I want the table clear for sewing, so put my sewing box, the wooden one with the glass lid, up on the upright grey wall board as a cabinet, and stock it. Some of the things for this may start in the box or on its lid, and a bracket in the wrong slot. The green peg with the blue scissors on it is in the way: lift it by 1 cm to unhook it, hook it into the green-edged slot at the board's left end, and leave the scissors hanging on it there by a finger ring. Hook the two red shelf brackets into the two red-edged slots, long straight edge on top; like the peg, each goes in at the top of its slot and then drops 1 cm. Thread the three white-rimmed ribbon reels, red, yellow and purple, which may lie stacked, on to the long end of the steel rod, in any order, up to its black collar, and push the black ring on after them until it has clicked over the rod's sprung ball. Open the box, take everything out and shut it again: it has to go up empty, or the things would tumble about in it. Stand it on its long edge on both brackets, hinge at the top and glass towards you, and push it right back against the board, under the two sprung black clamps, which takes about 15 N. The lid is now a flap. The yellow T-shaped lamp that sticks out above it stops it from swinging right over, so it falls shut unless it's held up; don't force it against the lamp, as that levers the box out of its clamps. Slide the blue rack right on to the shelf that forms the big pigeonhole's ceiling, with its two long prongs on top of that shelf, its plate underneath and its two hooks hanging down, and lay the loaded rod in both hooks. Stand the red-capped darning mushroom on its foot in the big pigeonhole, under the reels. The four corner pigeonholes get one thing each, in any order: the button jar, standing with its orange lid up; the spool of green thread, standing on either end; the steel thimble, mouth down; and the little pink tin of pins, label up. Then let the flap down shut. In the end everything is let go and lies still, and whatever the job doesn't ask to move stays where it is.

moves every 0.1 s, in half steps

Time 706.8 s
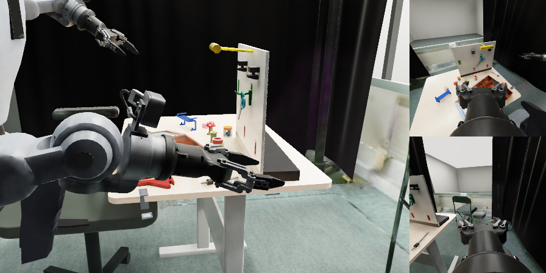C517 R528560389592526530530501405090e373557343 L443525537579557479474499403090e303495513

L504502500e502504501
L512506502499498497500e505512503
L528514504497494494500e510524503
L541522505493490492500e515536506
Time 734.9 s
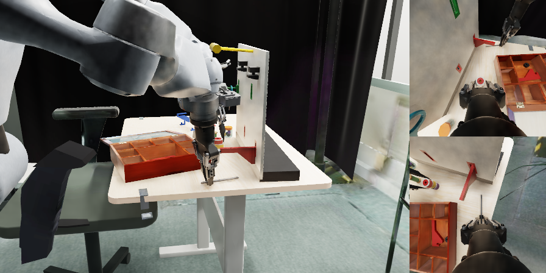C517 R502601468507598518543514411018e473509368 L509594529520587454409500459039e428470539

R503500499500500500482 L504500498500500500478
R503500499500500500485 L501500498500500500486
R503500499500500500485 L502500497500500500486
R503500499500500500485 L502500497500500500486
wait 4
R500476500502500497490
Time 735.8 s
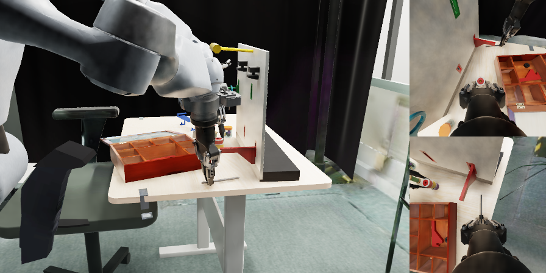C517 R502601467507598518543513411016e473509367 L509594529520587455409500459035e428470539

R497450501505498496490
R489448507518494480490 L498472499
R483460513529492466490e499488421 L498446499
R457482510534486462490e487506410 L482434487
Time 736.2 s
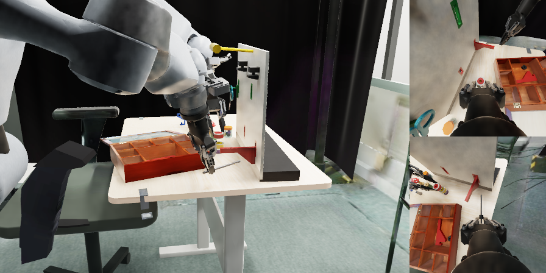C517 R503592468524591532548517414016e472507355 L509587528520587455409500459035e425465541

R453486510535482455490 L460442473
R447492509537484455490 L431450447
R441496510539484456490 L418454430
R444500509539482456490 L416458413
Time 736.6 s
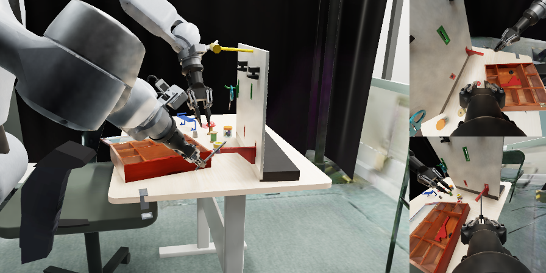C517 R496589471549564559564519426016e465514340 L497577519521587456409501459024e411454547

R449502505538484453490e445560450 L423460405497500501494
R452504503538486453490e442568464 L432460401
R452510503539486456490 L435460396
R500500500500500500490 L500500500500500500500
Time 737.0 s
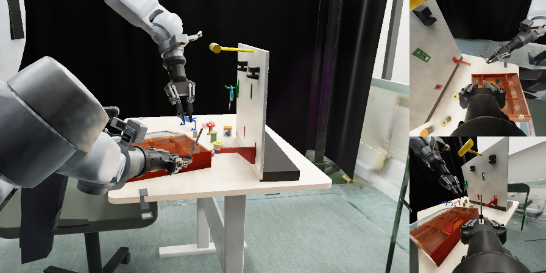C517 R489590471557534575575515436016e456524334 L486570503521587455409500459021e399449550

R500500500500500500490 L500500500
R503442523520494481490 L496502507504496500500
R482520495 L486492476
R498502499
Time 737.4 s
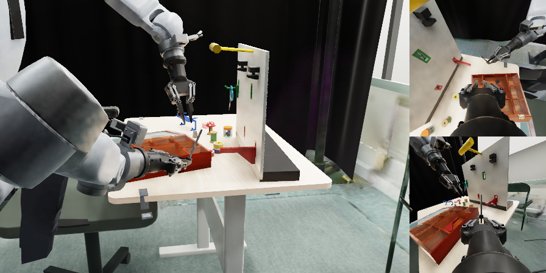C517 R488587473557529577577514438016e456525334 L486570503521587456409501458021e400448549

R502494501
R502494501
R495492504510498490490 L504512509511520497505
R488492505520496477490 L512522519523542492505
R478512499519494474490 L516528521527550490508
